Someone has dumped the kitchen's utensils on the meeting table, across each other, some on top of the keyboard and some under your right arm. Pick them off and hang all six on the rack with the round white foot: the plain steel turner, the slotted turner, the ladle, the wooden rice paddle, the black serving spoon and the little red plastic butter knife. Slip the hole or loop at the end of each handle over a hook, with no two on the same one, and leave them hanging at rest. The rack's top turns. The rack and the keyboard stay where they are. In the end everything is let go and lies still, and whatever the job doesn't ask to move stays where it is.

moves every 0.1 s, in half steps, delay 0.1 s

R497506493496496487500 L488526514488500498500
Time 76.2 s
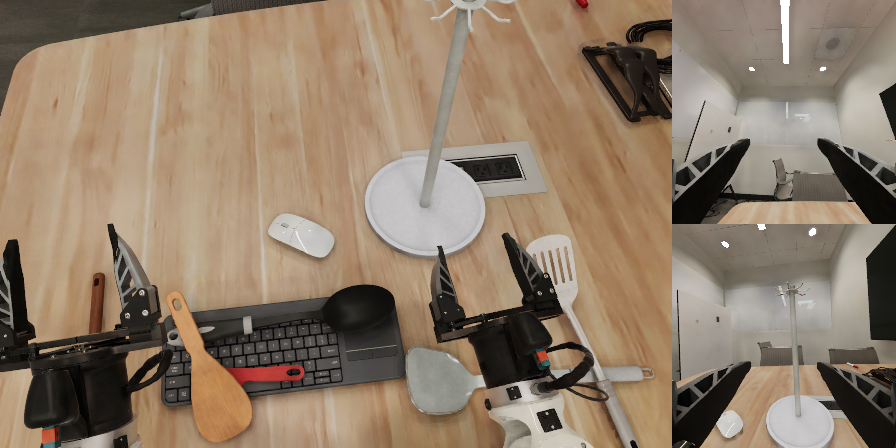C557 R536644336477478595597505524083e554651196 L435607314486448584599498515082e453651182

R493512489491494477500 L478552527475500494500
R496508487491494479500 L480546525476500497500
R497508490493492479500 L481542523478500497500
R497510490494490473500 L476552529473500494500
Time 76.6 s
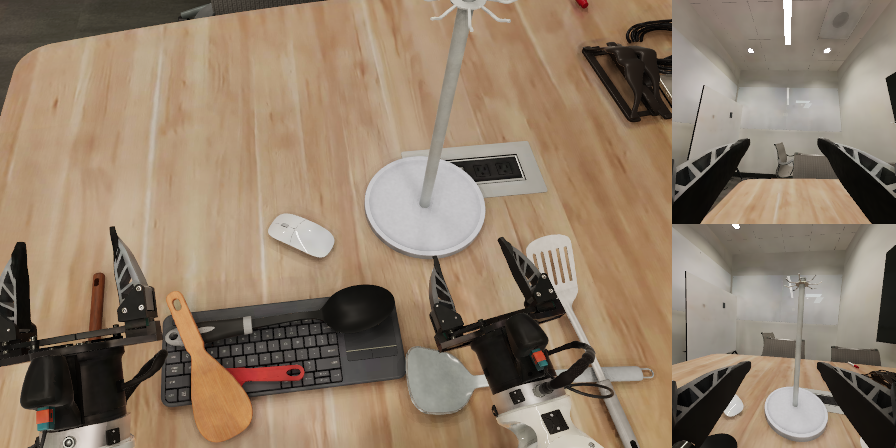C557 R535646334472486595596495527083e557650194 L432614318485460591599497515082e451651182

R499510492495492477500 L479544523478500497500
R499508494495492477500 L479542523478500497500
R499512494494490471500 L476556529471500494500
R501506494497492477500 L481538522478500497500
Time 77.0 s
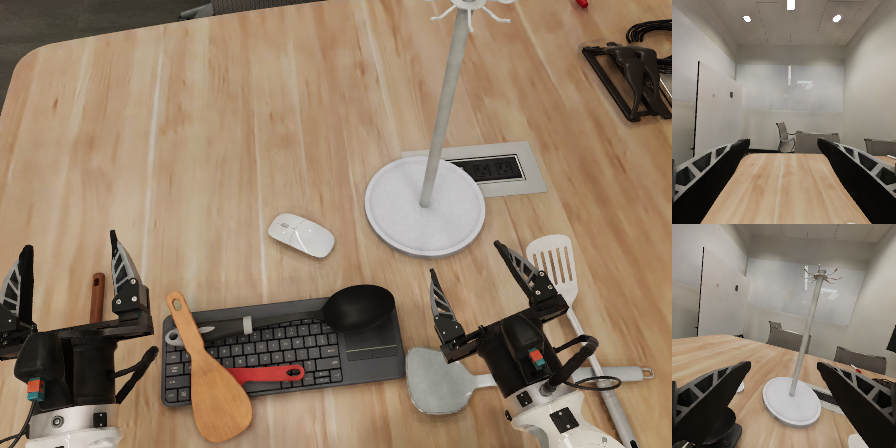C557 R534649333463498593591477535083e564648194 L427626325484481597599496516082e448653185

R503508494499490478500 L481540520478500497500
R503514494498486471500 L476554525471500494500
R505510497497490479500 L481536520480500497500
R506508499499490478500 L481534520478500497500
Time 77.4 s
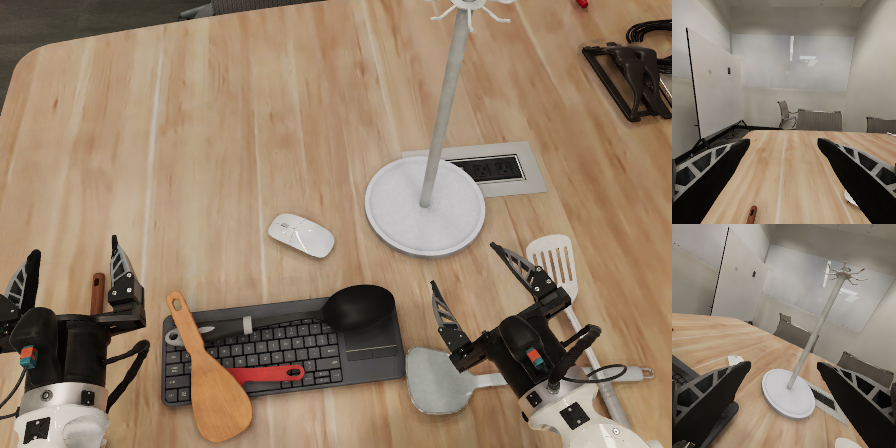C557 R534651331456506590582462543083e572647195 L423636329484500599599496516082e445655190

R507514497500486470500 L477556523467500493500
R506508499501492480500 L482530516482498497500
R506506499501490480500 L482530514480498497500
R507512497500484470500 L479552519469500494500
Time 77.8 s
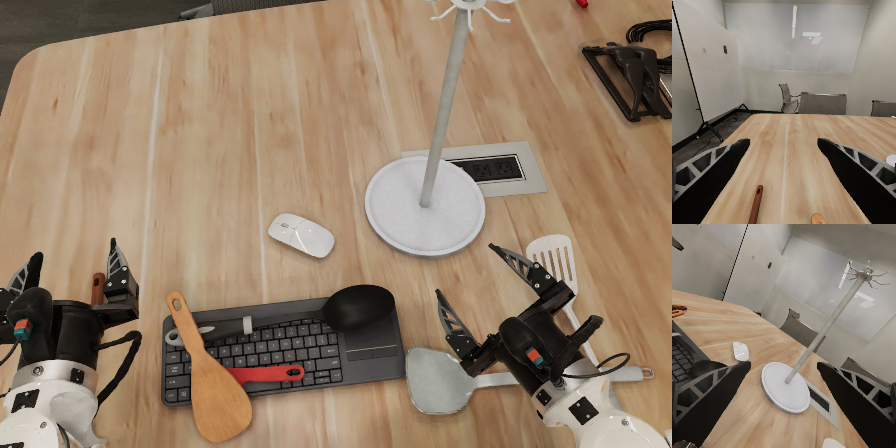C557 R535653331451514586571450549083e579646198 L419645333484518597598496517082e442657197

R512514500501482466500 L473552522466500495500
R512514500503482466500 L473554520464500495500
R516516500503482466500 L475550517465500493500
R516518498503480466500 L476548515465498493500
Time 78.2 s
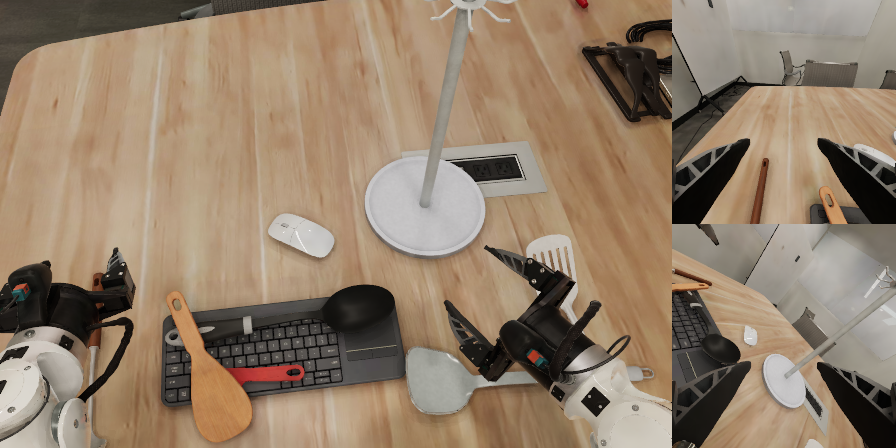C557 R537656330445526579550435557083e589643202 L415657336486544589598496517082e435658208

R518516499503480466500 L476546513464498495500
R518518499503480468500 L479548509464502497500
R520516499503480468500 L477552505460502496500e370420546
R522518499503480468500 L473548502460500498500e395420556
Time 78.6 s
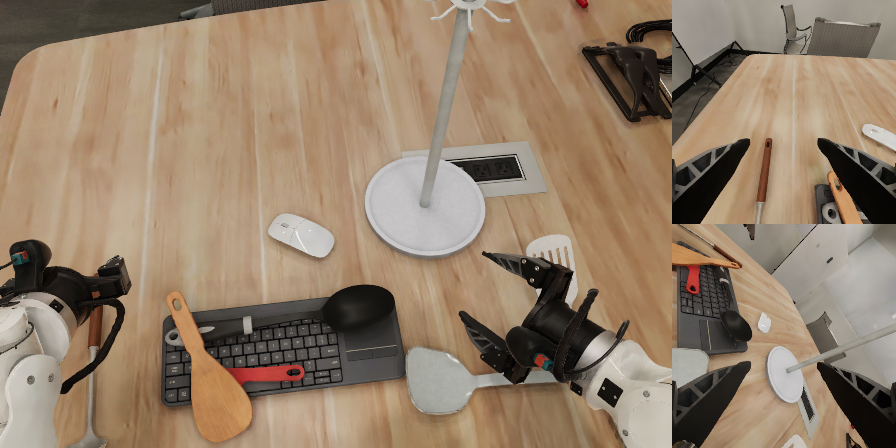C557 R540660329441539571524425561083e598638207 L412666339490566575598494518082e415650218

R522518499504478468500 L473542502462498499500
R525520497503478468500 L480540501462500497500
R527518498503478468500 L482536497462500495500e447424561
R527516498503478468500 L476532497464498497500
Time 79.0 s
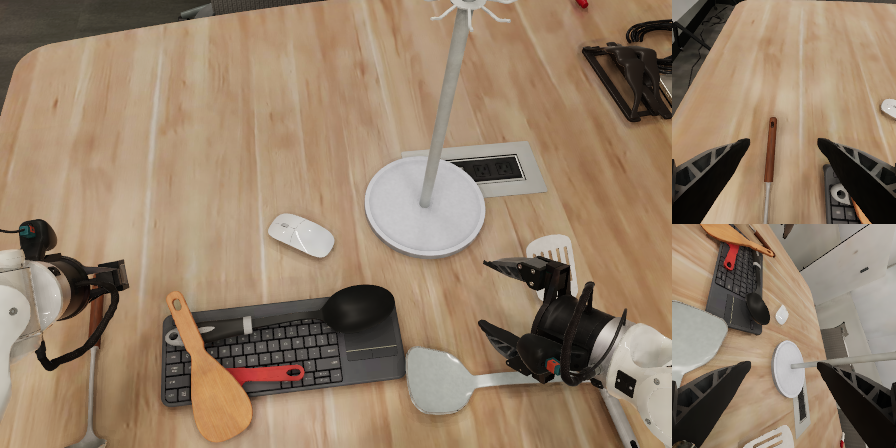C557 R544664329441551562496421561083e606633213 L409676338494585553598496519082e399635230

R529518496502478470500 L478530497464498497500
R529518496502476470500 L483530494464500497500e473414565
R531522494500476470500 L477524491464500499500
R531520494500476470500 L477520489464498499500
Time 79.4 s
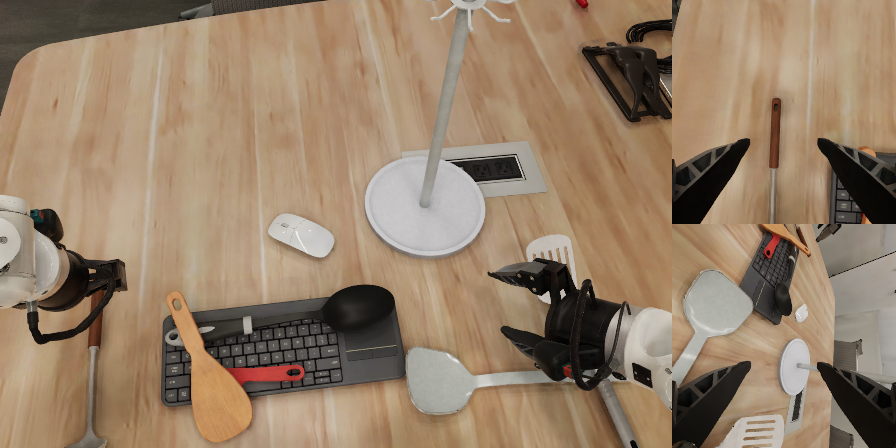C557 R550668327444563553467424556083e612627218 L407683336498596527598497519082e393618244

R533520493500476470500 L479518489464498497500
R534520491500476472500 L479516489464500497500
R536520491498476471500 L477506493478498501500e527404566
R536518489496476471500 L468494497489496505500e517438537
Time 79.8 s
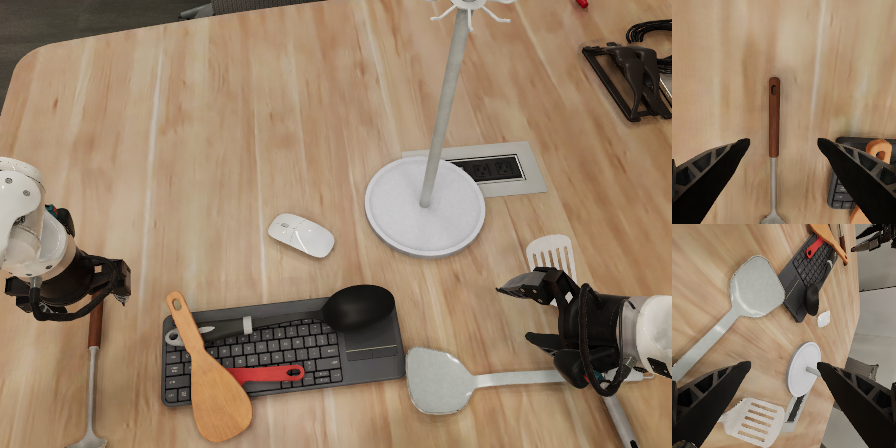C557 R556672326450575543442434548083e617620224 L408688334502600504598497518082e394601258

R538518489496474471500 L473492504499496506500
R538518487496474471500
R540518486496474473500
R540518486494474473500
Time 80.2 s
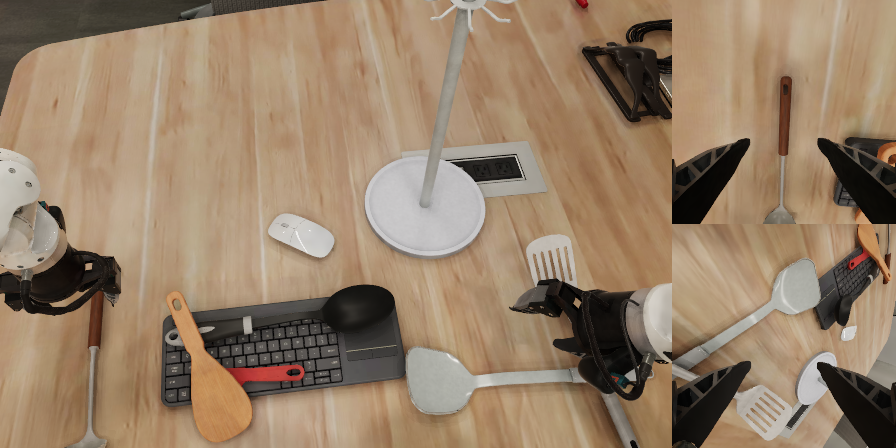C557 R563676323459585532422449536083e620613229 L404687334500600502598500520082e396593262

R543516484492474473500 Le505482507
R541516480490472474500 Le507478509
R543516480490474474500 L498496502
R546516478488474474500
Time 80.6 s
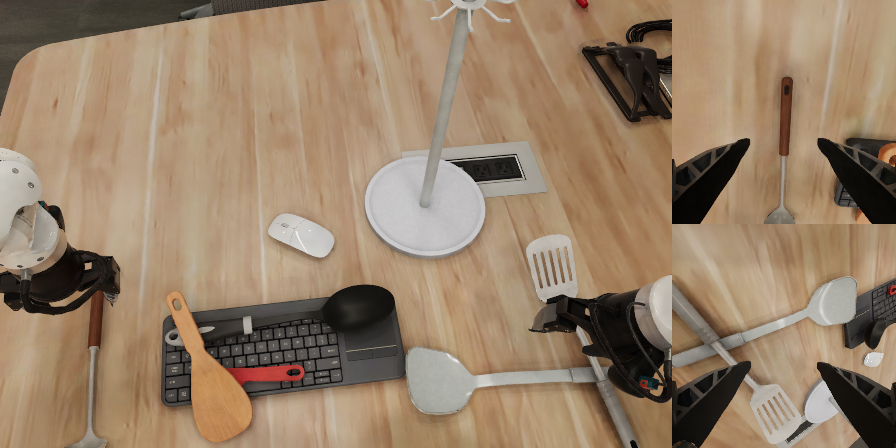C557 R572679319471594519408467521083e622606235 L404687334499600502598500520082e397591262

R544516474485474476500e506454531
R546514474485474476500
R542510474485476480500 Le509478509
R538508477486480484500 Le508476511
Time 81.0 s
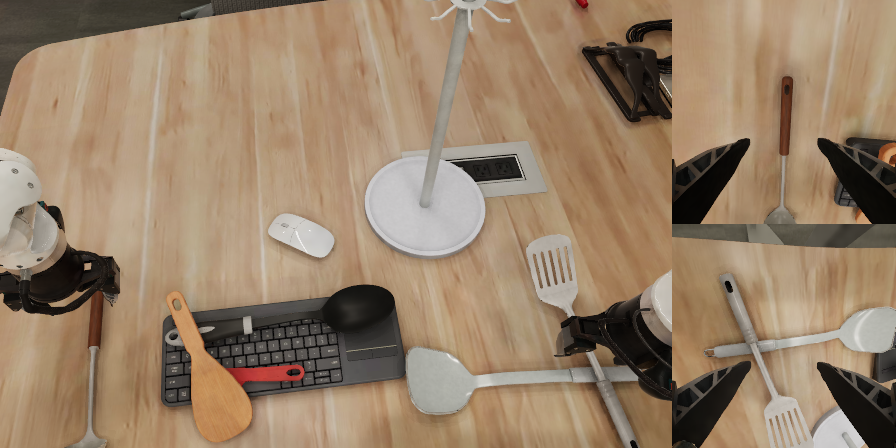C557 R581682314485599505401485504083e623598241 L404687334500600501598500520082e397591262

R529508482488484486500
R518506488493492491500
R514502490495494493500
R516502488493492493500
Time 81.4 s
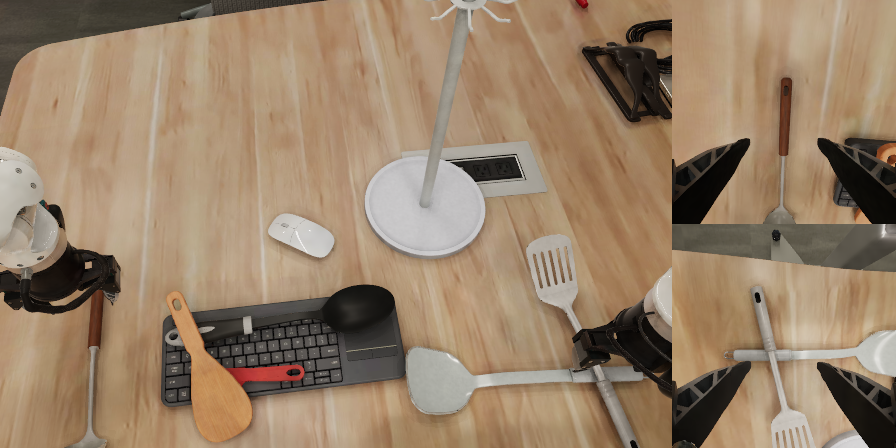C557 R586683311494600497400494496083e623594244 L404687334500600502598500520082e398589264

R510504487495494491500 Le510478512
R505504491 Le511480510
R501502496
hold
